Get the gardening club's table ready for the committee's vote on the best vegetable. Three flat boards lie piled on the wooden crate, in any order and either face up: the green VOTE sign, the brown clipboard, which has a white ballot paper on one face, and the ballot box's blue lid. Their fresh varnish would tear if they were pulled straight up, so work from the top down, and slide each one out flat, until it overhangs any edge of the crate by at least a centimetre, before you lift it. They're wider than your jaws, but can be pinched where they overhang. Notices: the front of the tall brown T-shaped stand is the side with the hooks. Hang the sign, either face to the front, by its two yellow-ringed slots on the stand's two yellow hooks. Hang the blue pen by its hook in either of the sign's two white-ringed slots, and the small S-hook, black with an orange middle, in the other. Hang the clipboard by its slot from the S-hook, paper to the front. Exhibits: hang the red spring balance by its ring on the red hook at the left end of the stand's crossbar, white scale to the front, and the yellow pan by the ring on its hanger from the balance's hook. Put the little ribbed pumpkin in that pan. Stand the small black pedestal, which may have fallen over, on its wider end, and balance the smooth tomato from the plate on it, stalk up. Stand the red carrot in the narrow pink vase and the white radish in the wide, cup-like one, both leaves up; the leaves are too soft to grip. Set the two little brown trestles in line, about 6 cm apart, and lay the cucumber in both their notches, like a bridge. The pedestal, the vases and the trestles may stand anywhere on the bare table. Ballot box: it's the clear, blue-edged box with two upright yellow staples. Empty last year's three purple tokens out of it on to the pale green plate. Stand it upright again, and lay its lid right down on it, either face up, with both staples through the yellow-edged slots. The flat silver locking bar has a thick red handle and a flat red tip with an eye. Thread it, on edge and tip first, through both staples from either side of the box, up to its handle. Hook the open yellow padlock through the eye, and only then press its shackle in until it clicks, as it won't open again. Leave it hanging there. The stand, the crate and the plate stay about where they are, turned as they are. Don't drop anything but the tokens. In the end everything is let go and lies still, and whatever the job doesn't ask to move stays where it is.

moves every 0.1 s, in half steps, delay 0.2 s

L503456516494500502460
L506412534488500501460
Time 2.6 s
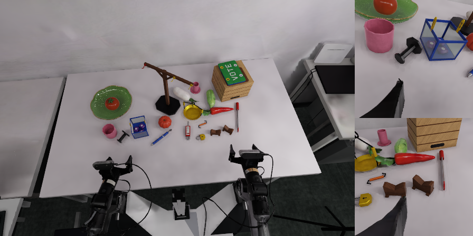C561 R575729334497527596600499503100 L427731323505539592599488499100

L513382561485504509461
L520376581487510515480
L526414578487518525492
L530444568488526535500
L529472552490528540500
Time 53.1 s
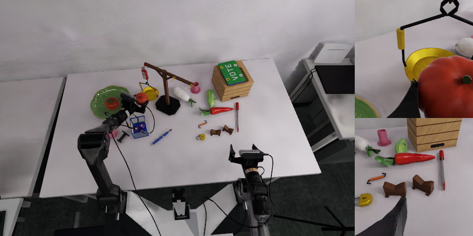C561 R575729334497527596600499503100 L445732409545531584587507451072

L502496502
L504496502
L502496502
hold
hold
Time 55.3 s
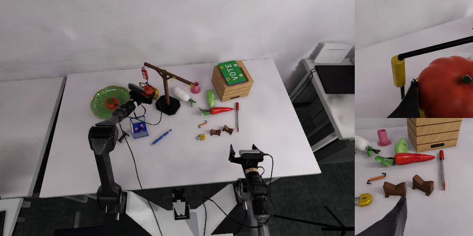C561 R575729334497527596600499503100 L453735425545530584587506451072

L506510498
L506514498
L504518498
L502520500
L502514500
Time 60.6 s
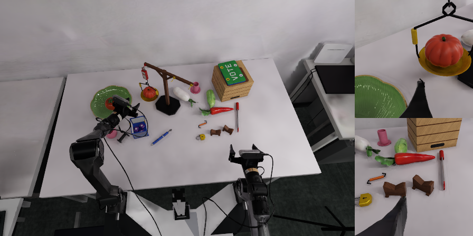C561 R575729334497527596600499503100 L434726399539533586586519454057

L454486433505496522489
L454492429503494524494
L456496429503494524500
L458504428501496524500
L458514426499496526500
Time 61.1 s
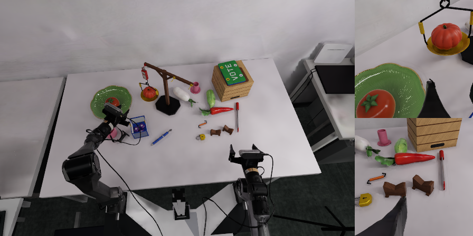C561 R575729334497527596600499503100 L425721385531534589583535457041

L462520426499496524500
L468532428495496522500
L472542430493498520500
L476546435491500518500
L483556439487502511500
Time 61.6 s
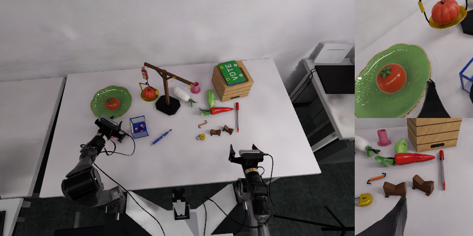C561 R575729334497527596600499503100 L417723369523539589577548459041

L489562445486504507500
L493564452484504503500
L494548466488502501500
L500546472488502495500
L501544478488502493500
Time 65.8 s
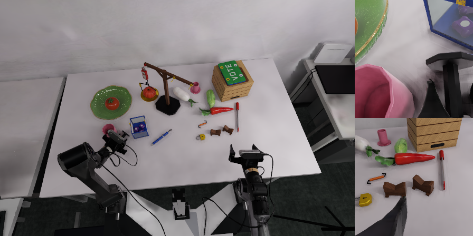C561 R575729334497527596600499503100 L418754361527557578576538446041

L500496504504500502477
L500496502502500502478
L500498502502500500478
hold
hold
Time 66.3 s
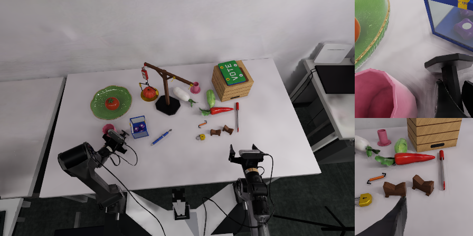C561 R575729334497527596600499503100 L418754361527556579575540447022

hold
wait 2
L500500500500500500520
L500500500500500500520
L500500500500500500517
hold
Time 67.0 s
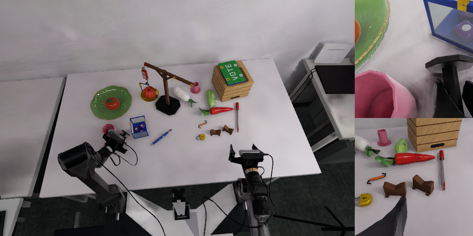C561 R575729334497527596600499503100 L418753362527555579575540447032

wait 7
L502500504
L506500508500498500500
L507500512
L507500516500496500500
L503500512
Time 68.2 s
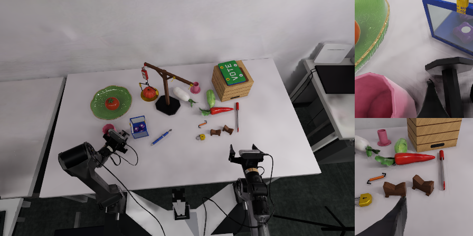C561 R575729334497527596600499503100 L419753362527555579575540447042

L500502506
L498504502498498502460
L498504502498500502460
L498502500498500502472
L498502500498500502485
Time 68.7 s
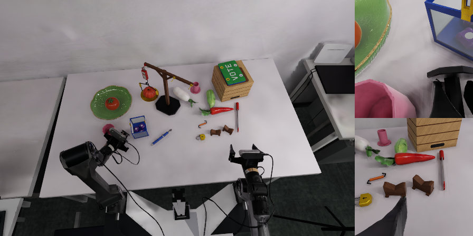C561 R575729334497527596600499503100 L420753364526554580576539449022

L500502500500500502485
L500502500500500500485
hold
hold
hold
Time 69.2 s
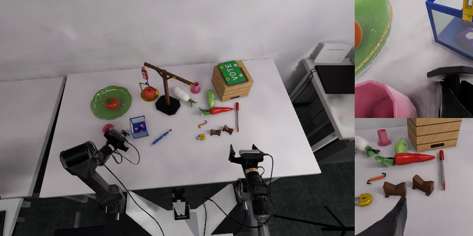C561 R575729334497527596600499503100 L419753364526554580576540449016

hold
L498486498
L498470498
L494444498500496500490
L492420500502492498490
L476414495506476494490
L463420486509464490490
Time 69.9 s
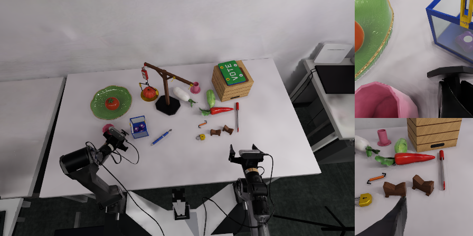C561 R575729334497527596600499503100 L419750363525556579576539448016

L453434479511456487490
L450450471509452484490
L448460467509450480490
L448464467509448480490
L450468465509450478490
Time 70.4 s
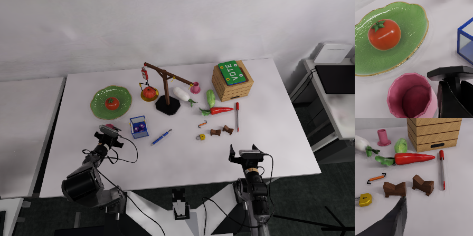C561 R575729334497527596600499503100 L412735360508550586587538470016

L450472463509450476490
L452476461511452475490
L452480459511452475490
L454484459509452474490
L456488460510454472490
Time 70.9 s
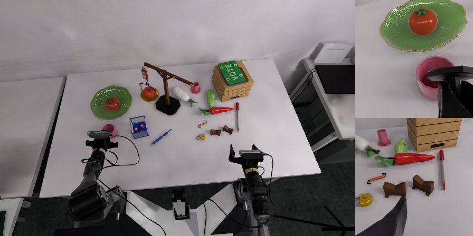C561 R575729334497527596600499503100 L403730353485546587596527503016

L458492460510454470490
L460496458510456470490
L464498460510456470490
L466500460510456468490
L468502460510456468490
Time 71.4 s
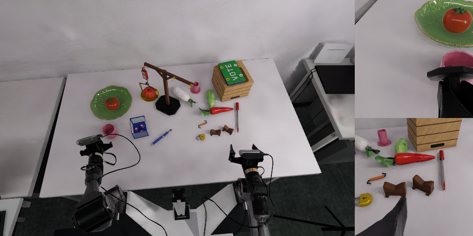C561 R575729334497527596600499503100 L396729346467547582594509533016

L470504460510458468490
L474506463510460466490
L476508465510460466490
L480508467510460466490
L482508469510460466490
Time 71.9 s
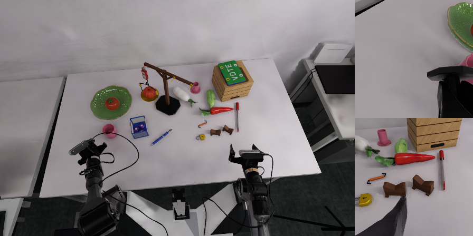C561 R575729334497527596600499503100 L391731338455553572580488558016

L484506471512460465490
L485504475512460467490
L487500481512462467490
L489500483512462467490
L491500487512462467490
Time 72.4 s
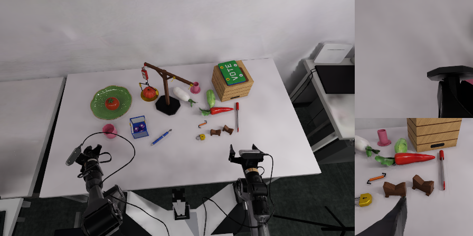C561 R575729334497527596600499503100 L389735332452563561557469576016

L493502490512462465490
L494502494512464465490
L496502496510464464490
L498502498510466462490
L500504500510464460490
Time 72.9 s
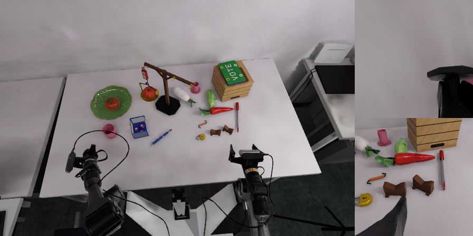C561 R575729334497527596600499503100 L388736330454571554528454584016

L502504506510466460490
L504502508510468462490
L503500512510468462490
L503498516510468460490
L503498522510468459490
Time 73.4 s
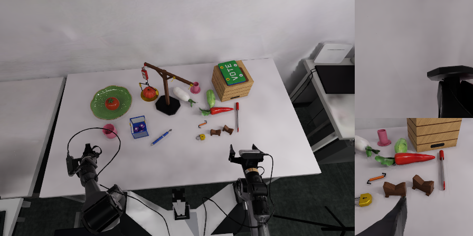C561 R575729334497527596600499503100 L390737330464580548496447585016

L503498524510468459490
L502496530510468459490
L500494532510470460490
L498492536510470460490
L496492536510474464490
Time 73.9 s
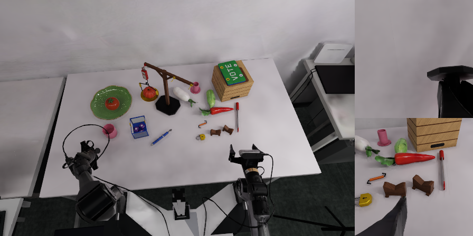C561 R575729334497527596600499503100 L391738335479587545463450578016

L496492530508478472490
L495492526507482478490
L493492522507486482490
L493492520507486484490
L493492520505488484490
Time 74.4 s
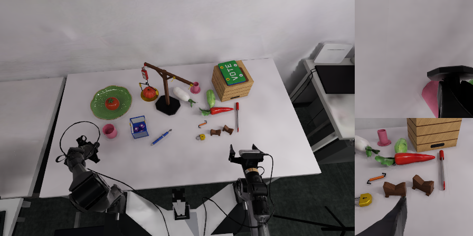C561 R575729334497527596600499503100 L391738341490588547442457569016

L493494520505488486490
L493494518505490486490
L493494512505492490490
L496494506504494494490
L496494502
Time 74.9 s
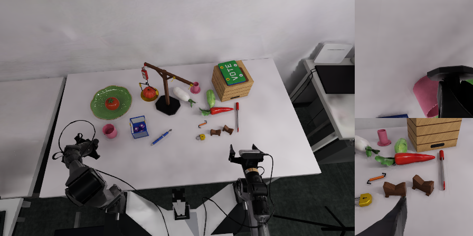C561 R575729334497527596600499503100 L390737345495587548434461564016

L496494502
L496496500
L498496500
L498496502
L498496502
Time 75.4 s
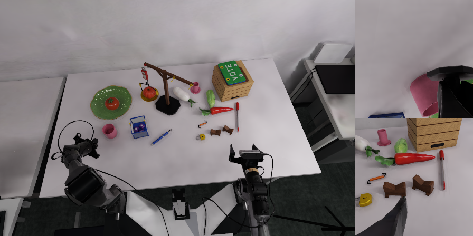C561 R575729334497527596600499503100 L389737345496587549432462562016

L498496502
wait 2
L493498520503492488490
L488496539507484474490
L479498559510476464490
L474500567512472459490
L468504570514470459490
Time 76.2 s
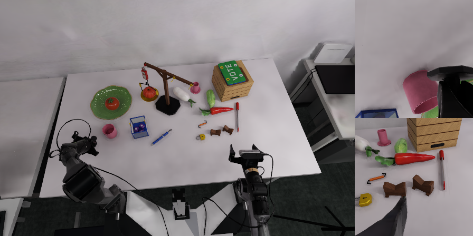C561 R575729334497527596600499503100 L387736350500586551427465558016

L462508574514470459490
L475506551510480470490
L469510548510480472490
L467512548509480474490
L465514550509480474490
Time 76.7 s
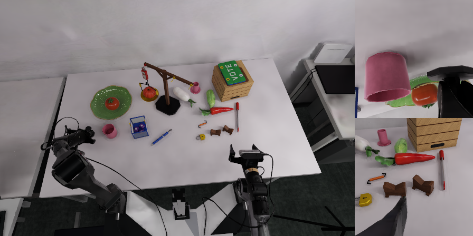C561 R575729334497527596600499503100 L380737363510580560411480542016

L468514544509482478490
L472514535507486482490
L476514529507488484490
L481512523505490486490
L487510519505492488490
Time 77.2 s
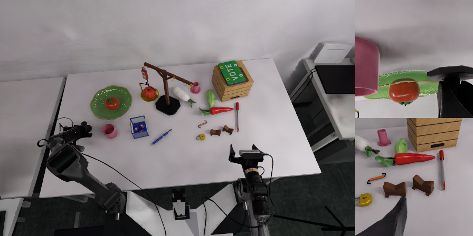C561 R575729334497527596600499503100 L372740372513574566405490530016

L489508515502494492490
L491506514502494492490
L491506514502494492490
L491506512502494492490
L493506510502494492490
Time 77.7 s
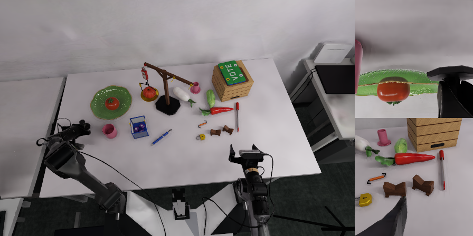C561 R575729334497527596600499503100 L369741375513572568403494525016

L498504506500496494490
L500502504500498494490
hold
L504502500
L504504500
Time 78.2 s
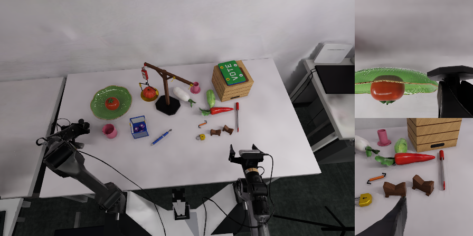C561 R575729334497527596600499503100 L367742377513571569403495523016

L504504500
L504502500
hold
hold
hold
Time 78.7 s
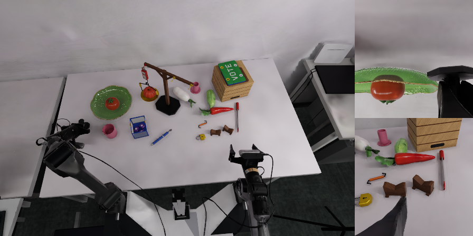C561 R575729334497527596600499503100 L368742377514571569403497522016

hold
L502516500
L504530502
L504536502
L504536500
L504534496
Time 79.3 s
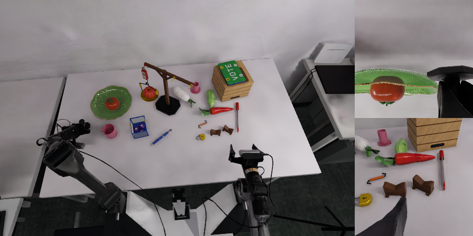C561 R575729334497527596600499503100 L368744378515570570403498522016

L504530496
L502528496
L502528496
L504528496
L504526494
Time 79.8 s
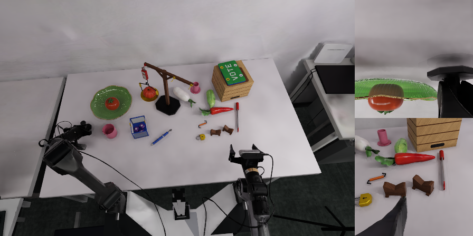C561 R575729334497527596600499503100 L367749378514570570402498522016

L504520494
L504514494
L504510496
L504510494
L504508496
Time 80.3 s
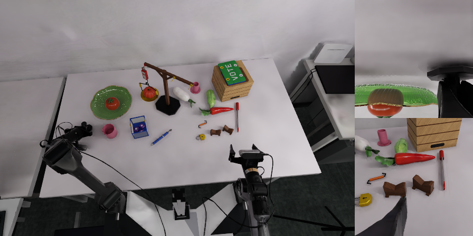C561 R575729334497527596600499503100 L367751378514570570402498522016

L504506498
L504504498
L504504498
L504504498
L504504498
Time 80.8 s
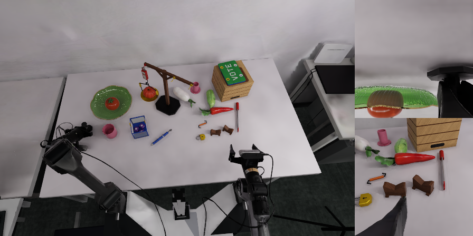C561 R575729334497527596600499503100 L367752377514570570402497521016

L504504498
L504504498
L502504498
L502504498
L502504498
L502502498
L502502498
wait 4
L502502500498502500523
L502502500498502500523
L500500500500500500518
L490498501
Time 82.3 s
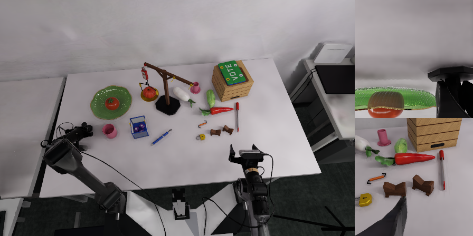C561 R575729334497527596600499503100 L368752377514571569403497523027

L488498501
L490498501
L492498502
L491486487
L487474473
L487454451
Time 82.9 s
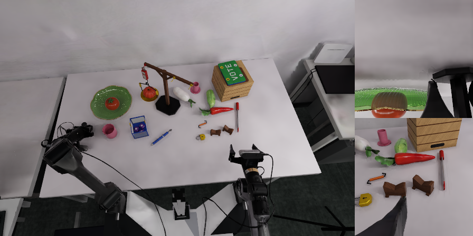C561 R575729334497527596600499503100 L369752377515571569403498523037

L487434437
L496440458
L503456480504504498500
L508472496504504498500
L508478502504504498500
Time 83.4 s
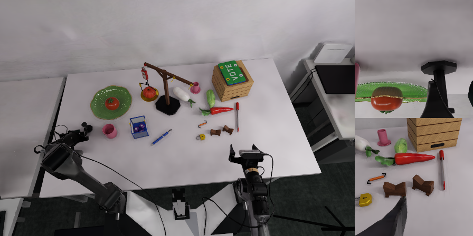C561 R575729334497527596600499503100 L365747368512572568402497520037

L506478504506504500500
L506478504506504500500
L504480502504504500500
L502486502
L500494502
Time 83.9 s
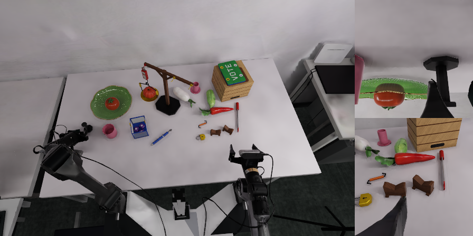C561 R575729334497527596600499503100 L366745368514572569402498521037

L498496502
L496496502
L496496502
L498498502
hold
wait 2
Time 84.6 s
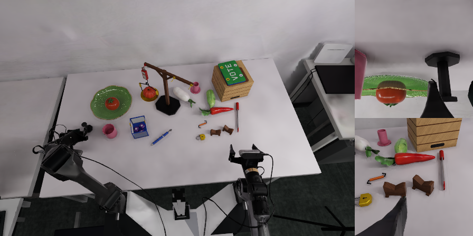C561 R575729334497527596600499503100 L367744368514571569403498522037

L496484498504516506540
L496470492505530510540
L507460486505542516540
L519460481501544522529
L537464480499546526516
L547466481496544528505
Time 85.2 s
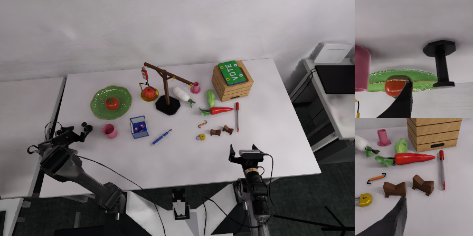C561 R575729334497527596600499503100 L366739367520570568407492536088

L553472483496542530500
L557476483496542532500
L563482485494540532500
L565490484494540532500
L565494484494538534500
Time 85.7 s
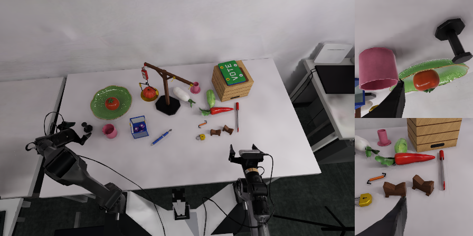C561 R575729334497527596600499503100 L374730363523575561424475560098

L561498483494538534500
L555500485496536536500
L549500487496534538500
L545502490498534538500
L540504492498534538500
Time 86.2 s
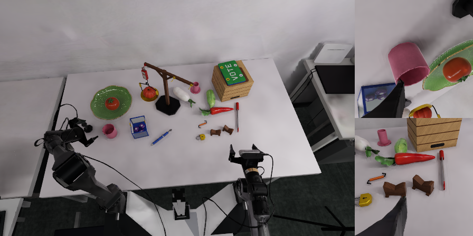C561 R575729334497527596600499503100 L385727361522581554446464576098

L536504494498536538500
L534504496500536538500
L530504498500536538500
L528504502500536538500
L524504505502536538500
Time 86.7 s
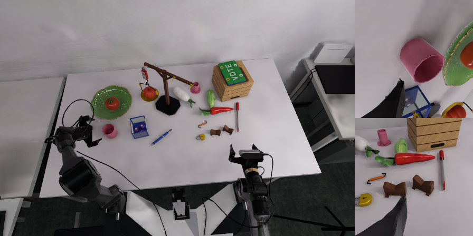C561 R575729334497527596600499503100 L395725359512586549479454586098

L522504509502536536500
L519502515502536536500
L517500519502536536500
L515500525502538538500
L512496531504538538500
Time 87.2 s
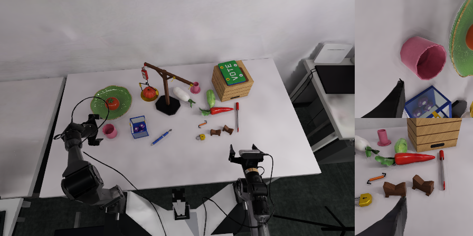C561 R575729334497527596600499503100 L400725360505588548508452587098

L508492538506540538500
L506492544506540536500
L505494552504540536500
L505498556502538536500
L505500562500538538500
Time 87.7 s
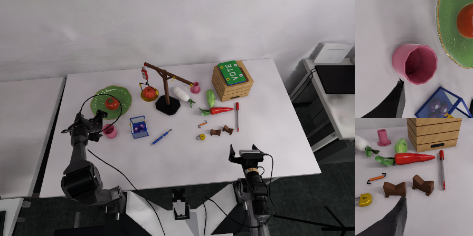C561 R575729334497527596600499503100 L403724365497587549541457580098

L504502566500538538500
L504506574500540538500
L504508578500540536500
L501514584498540536500
L501518588496538538500
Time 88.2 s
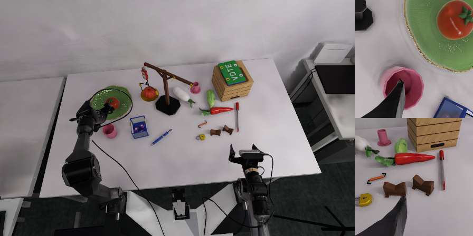C561 R575729334497527596600499503100 L404723377489586550571472565098

L501524588496536536500
L502526580496532534500
L500526566494528528500
L501524556497522522500
L501522546497518518500
